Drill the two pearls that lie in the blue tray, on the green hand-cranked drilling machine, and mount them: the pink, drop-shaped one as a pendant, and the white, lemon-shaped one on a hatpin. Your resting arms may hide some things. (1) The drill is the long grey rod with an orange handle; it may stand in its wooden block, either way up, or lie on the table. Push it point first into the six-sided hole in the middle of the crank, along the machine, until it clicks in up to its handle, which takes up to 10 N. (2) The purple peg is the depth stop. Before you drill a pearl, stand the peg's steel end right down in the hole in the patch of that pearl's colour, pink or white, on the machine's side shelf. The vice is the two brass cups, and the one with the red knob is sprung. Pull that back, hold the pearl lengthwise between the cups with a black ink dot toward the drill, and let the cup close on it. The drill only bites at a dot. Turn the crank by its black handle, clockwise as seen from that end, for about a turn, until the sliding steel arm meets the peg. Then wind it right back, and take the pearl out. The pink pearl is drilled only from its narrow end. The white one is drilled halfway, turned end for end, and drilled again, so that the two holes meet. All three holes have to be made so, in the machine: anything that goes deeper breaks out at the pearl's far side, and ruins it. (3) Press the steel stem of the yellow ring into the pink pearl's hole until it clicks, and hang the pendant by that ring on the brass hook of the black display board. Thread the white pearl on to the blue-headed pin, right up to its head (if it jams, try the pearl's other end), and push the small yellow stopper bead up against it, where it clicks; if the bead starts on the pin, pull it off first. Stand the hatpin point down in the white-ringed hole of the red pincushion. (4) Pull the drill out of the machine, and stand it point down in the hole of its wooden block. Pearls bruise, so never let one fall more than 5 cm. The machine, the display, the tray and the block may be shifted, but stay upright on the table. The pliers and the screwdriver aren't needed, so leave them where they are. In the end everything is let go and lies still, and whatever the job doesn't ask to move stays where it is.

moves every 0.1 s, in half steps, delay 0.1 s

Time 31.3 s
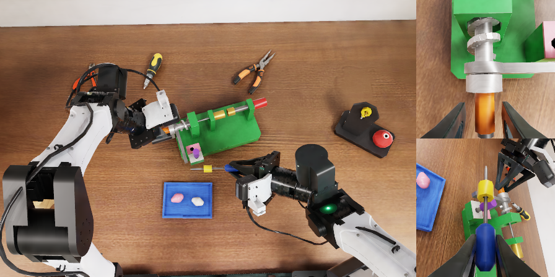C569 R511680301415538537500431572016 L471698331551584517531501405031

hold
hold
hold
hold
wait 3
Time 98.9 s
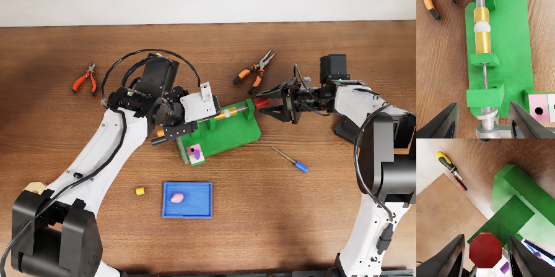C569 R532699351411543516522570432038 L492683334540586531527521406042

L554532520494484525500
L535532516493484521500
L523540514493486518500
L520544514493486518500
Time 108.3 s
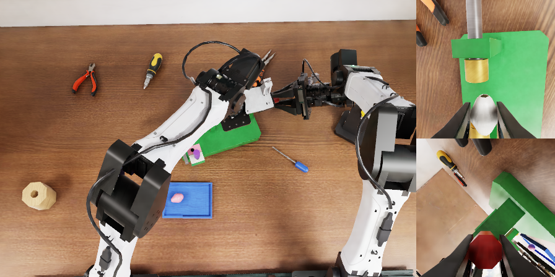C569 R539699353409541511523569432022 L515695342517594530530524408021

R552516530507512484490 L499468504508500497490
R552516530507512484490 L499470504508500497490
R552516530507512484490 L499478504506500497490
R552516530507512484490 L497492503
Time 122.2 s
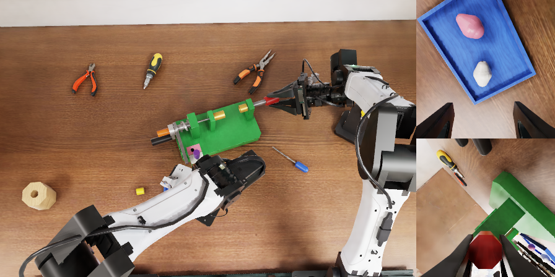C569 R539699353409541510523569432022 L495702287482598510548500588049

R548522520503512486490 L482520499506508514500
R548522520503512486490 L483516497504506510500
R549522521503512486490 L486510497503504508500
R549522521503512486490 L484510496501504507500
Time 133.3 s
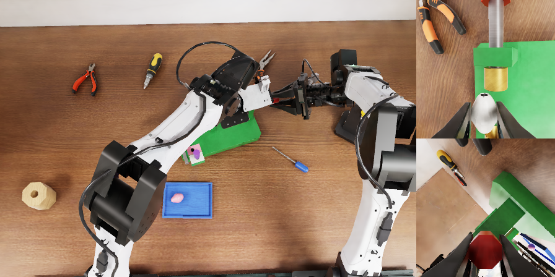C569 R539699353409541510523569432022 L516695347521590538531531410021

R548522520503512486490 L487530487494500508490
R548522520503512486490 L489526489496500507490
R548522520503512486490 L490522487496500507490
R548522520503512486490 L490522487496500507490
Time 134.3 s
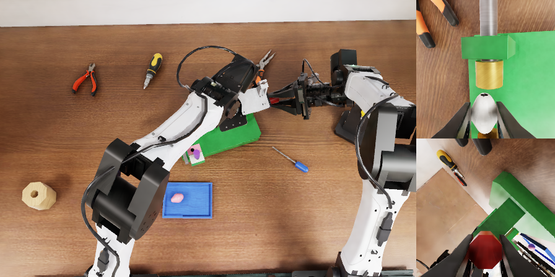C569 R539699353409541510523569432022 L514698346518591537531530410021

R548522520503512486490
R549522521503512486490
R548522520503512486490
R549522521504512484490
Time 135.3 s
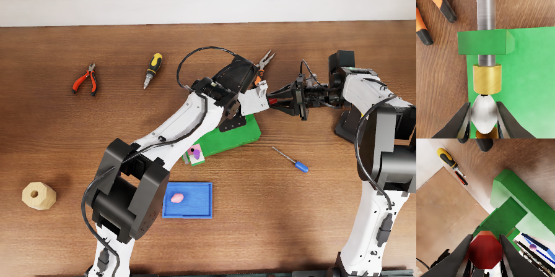C569 R537699352409540511522570432022 L514699345517592536530530410021

R503510503501510487490
R501508501501510487490
R499506501501510490490 L507496504
R493504499501508490490 L510496504
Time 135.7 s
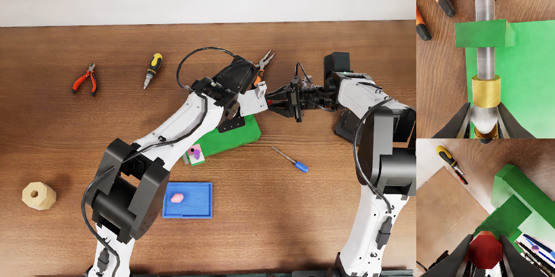C569 R534699351409539512521570432022 L513699345515592536530530410021

R493504499500508489490 L508496503
R492502497500506489490 L506496503
R487502496499506490490 L501498501
R482500496500504492490 L500498500
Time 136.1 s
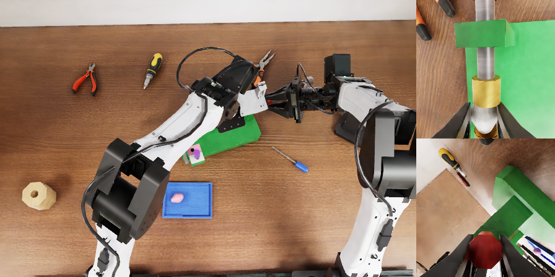C569 R534699351409539514520571432023 L513699345515592536530530410021

R480500494500504492490 L499498499
R480502494499502490490 L493500496
R480502494499502490490 L487500493
R482502496499502490490 L490500493
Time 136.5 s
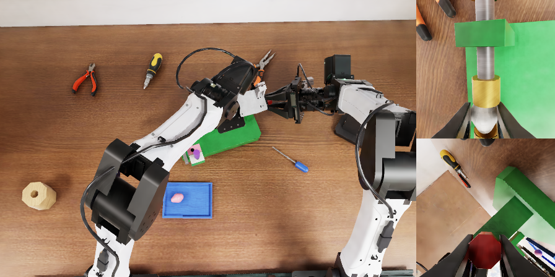C569 R534699351409539515519571432023 L512699344515592536531530410021

R489502497499502490490 L499498496
R494500500499504490490
R494500500499504490490
R494500500499504490490
R494502500499504490490
R494500500499504490490
R494502500499504490490
R494500500499504490516 L500500497500504494516
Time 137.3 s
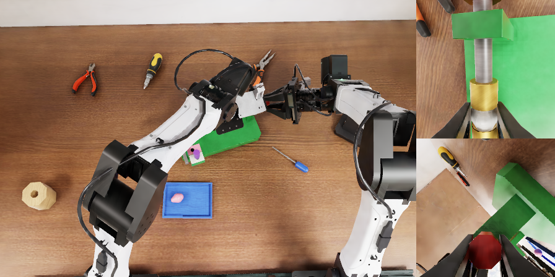C569 R532699351409539514520571432023 L511699344515592536531531410021

R494502500499504490516 L500500497500504494516
R496500499500504492512 L500500497500504497511
R496496496501502493500 L496496496
R494494491 L494494500
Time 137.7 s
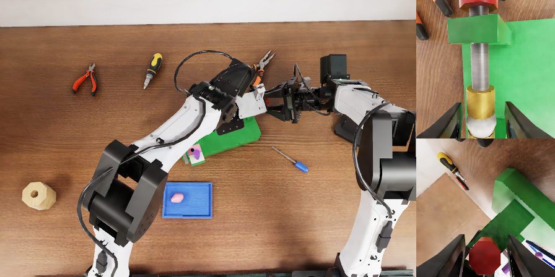C569 R532700352411542516521569431037 L512700344517592536531530410035

R496492493 L494494500
R499490496 L496490501
R500494497 L496490504
L499488504
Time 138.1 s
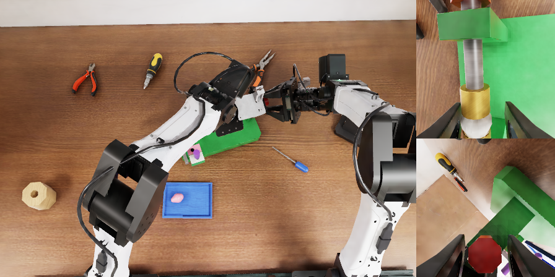C569 R532699351411544516522569431038 L512701343517592535530529409035

L499488504
L500488503
L500490503
L501494501
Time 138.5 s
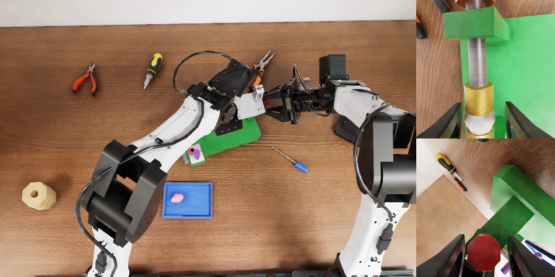C569 R532699351411544516522569431038 L512700343517592536530530409035

hold
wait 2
L485460484499500493505
L469418469499500487505
L446412466497502480500
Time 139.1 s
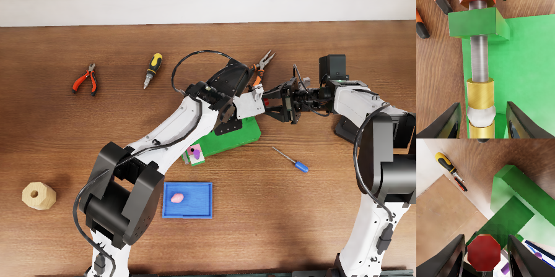C569 R532699351411544516522569431038 L510697342518592536530529409039

L439428473497504477500
L431464470492508480500
L455496472487508487500
L458506469489510486500
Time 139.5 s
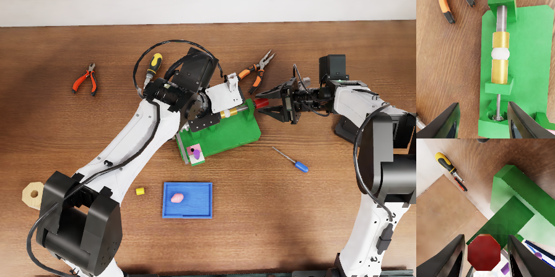C569 R532699351411544516522569431038 L498683340528588538535527410040

L451506467490512482500
L431504467492510480500
L453496479496510482500
L459498479496512482500
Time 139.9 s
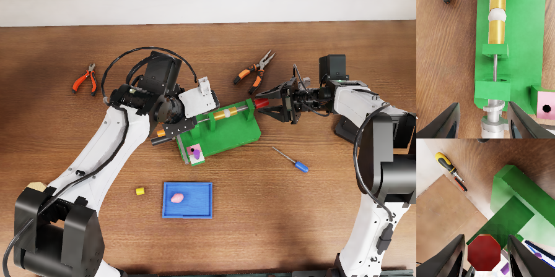C569 R532699351411544516522569431038 L487683335535588534536521409040

L455504474494514480500
L435508471493512479500
L456506473494512483500
L461514472494514480500
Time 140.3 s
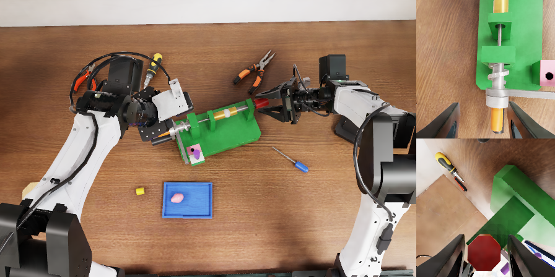C569 R532699351411544516522569431038 L475683333542585533537517409040

L456524470494514477500
L439532467493512476500
L465524473494512480500
L477538477496514479500
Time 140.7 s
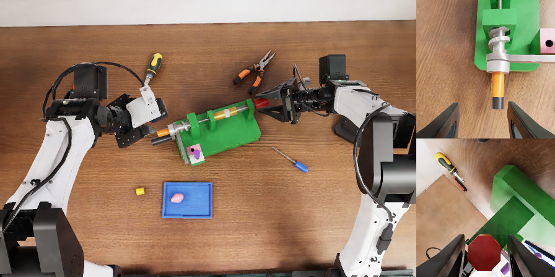C569 R532699351411544516522569431038 L464685330550581531537512408040

L482558479493514476500
L473574479490512476500
L482570482490512479500
L496560487493512482500
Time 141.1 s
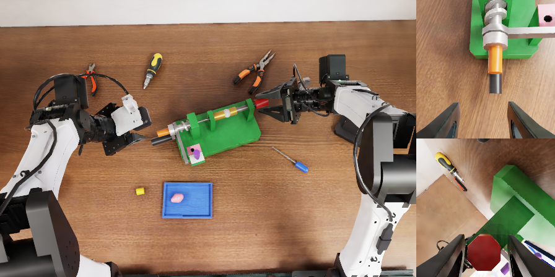C569 R532699351411544516522569431038 L458692327557577528535508407040

L507552493496510482500
L510552493494508483500
L509550489490506484500
L507544490492504486500
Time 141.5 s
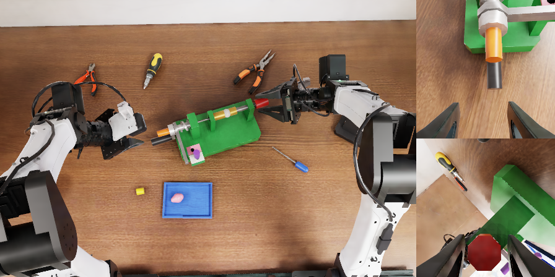C569 R532699351411544516522569431038 L457698327563573526533506406040

L509538492493504487500
L509538492492504489500
L507538490490504487500
L507538490490502487500
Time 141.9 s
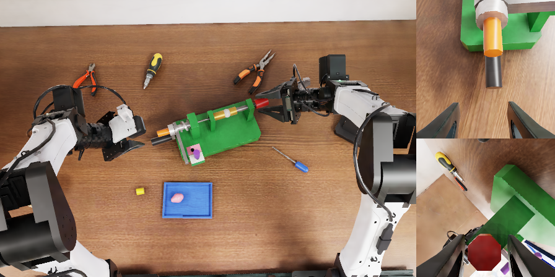C569 R532699351411544516522569431038 L457701327565572525532505405040

L506534492492502489500
L509526492493502490500
L510524490492502491500
L510522490493502493500
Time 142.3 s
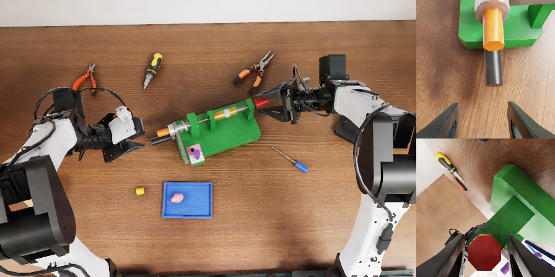C569 R532699351411544516522569431038 L457703327566571525531504405040

L509522489492502491500
L509522489492502491500
L507518490493500493500
L506508494
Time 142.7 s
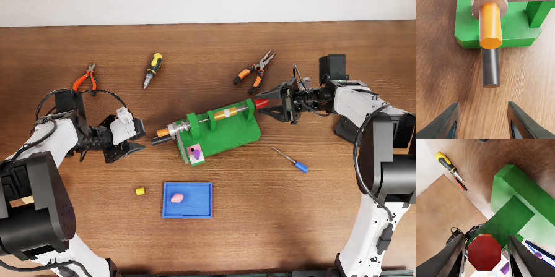C569 R532699351411544516522569431038 L457705327568570523531501405040

hold
hold
hold
hold
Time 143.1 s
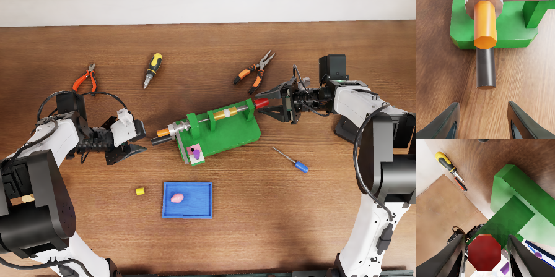C569 R532699351411544516522569431038 L458706326569569522531500405040

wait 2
L501478510
L507454518
L510432530503498503500
L511416540507498504500
L515408538507500504500
L514402540508500506500
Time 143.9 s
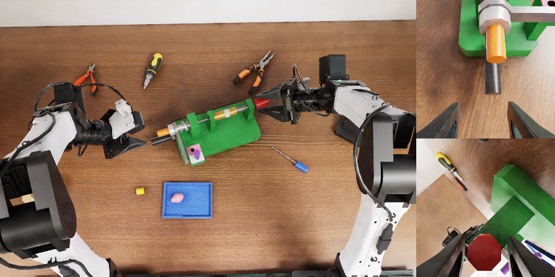C569 R532699351411544516522569431038 L458699329569569521532496405040

L520428534508500506500
L525456526508500506500
L528476514506500506500
L524482513506498506500
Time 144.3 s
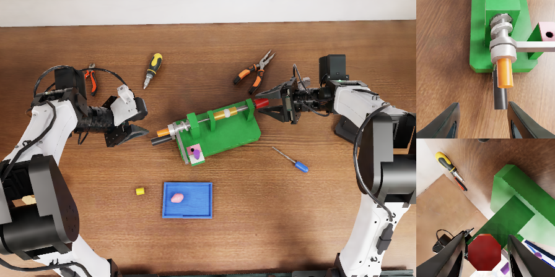C569 R532699351411544516522569431038 L461692333569569521532497405040

L516482510506498506500
L516486504504498504500
L517488503504500504500
L517488500
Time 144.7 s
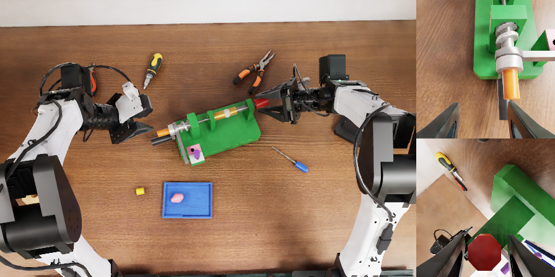C569 R532699351411544516522569431038 L463693335569569523533498406040

L516488501
L514488500
L511488500
L508488497
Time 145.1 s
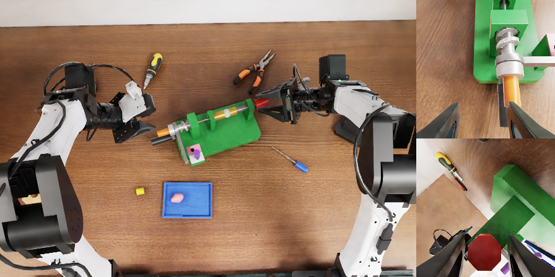C569 R532699351411544516522569431038 L465693335569569523533498405040

L507488499503500506500
L506488497503500506500
L506488497504500504500
L504486499504500504500
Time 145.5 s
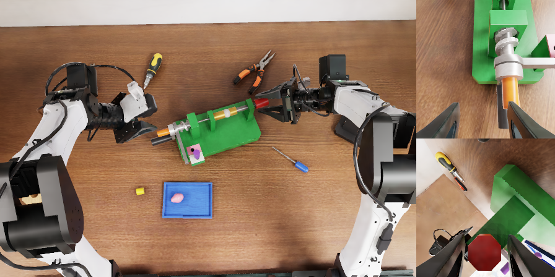C569 R532699351411544516522569431038 L466693335569569522533498406040

L501488501
L501494501
hold
hold
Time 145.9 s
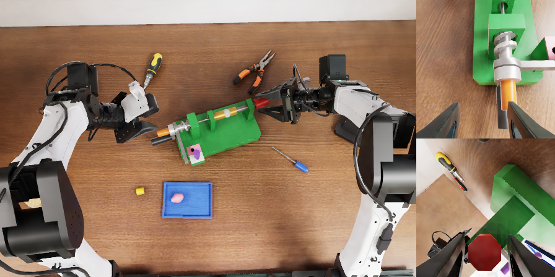C569 R532699351411544516522569431038 L466691335568570523533500406040

L500498500501502499468
L500498500501502499468
L501498501501502499486
L500498500
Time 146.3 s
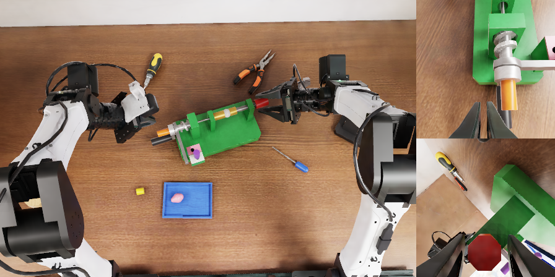C569 R532699351411544516522569431038 L466692335567570523533500406006

hold
hold
hold
hold
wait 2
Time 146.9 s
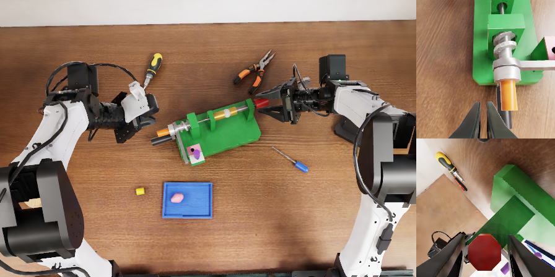C569 R532699351411544516522569431038 L466691335568570523532500405006

L483492497500500500534
L470486493500498500534
L463482497503498500516
L463478503507500501500
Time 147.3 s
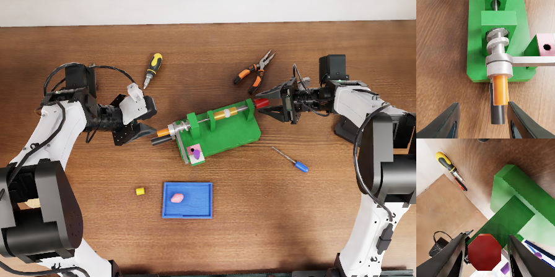C569 R532699351411544516522569431038 L465691333568570521532497405040

L470476504508500503500
L475480503508500503500
L476482504507500501500
L476482504
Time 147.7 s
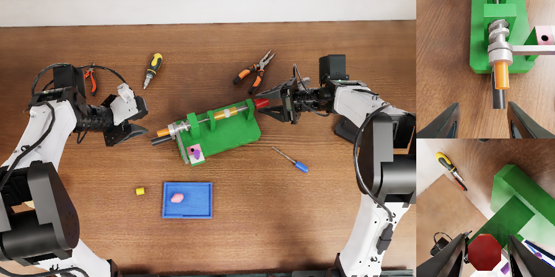C569 R532699351411544516522569431038 L461690332568570522532498405040

L476482504
L477484503
L483488506
L487490507
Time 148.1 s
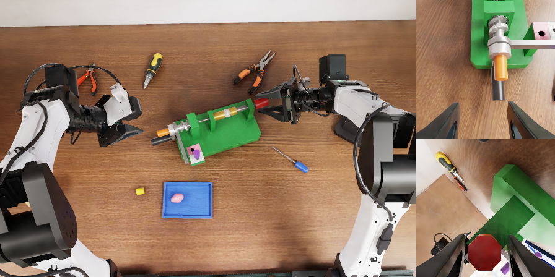C569 R532699351411544516522569431038 L458688331568570522532499405040

L493490507
L493490507
L493490507
L493490507
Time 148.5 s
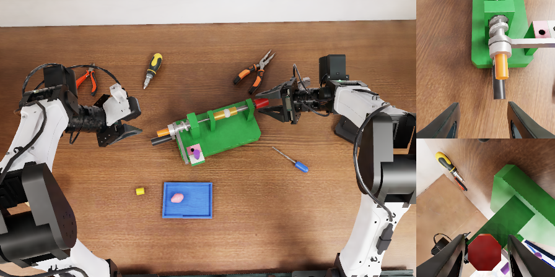C569 R532699351411544516522569431038 L458688331568570522531500405040

L493494504
L494496503
L499496501
hold
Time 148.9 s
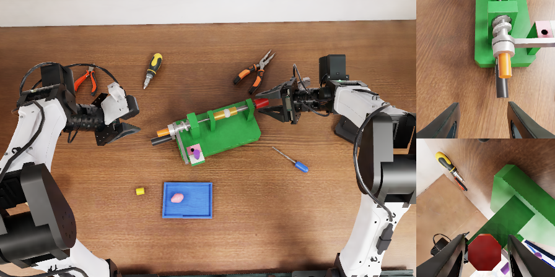C569 R532699351411544516522569431038 L457687332568570523532501405040

hold
hold
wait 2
L501530490
L503558480
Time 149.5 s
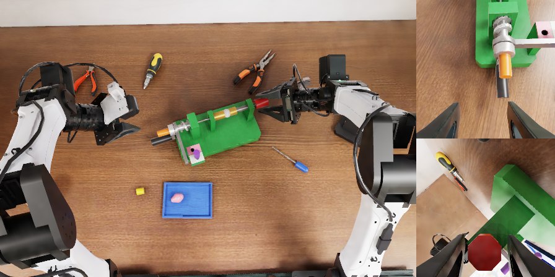C569 R532699351411544516522569431038 L457687332568570524532502405040

L506586466
L506572466492500497500
L513572470490500499500
L517576477492500497500
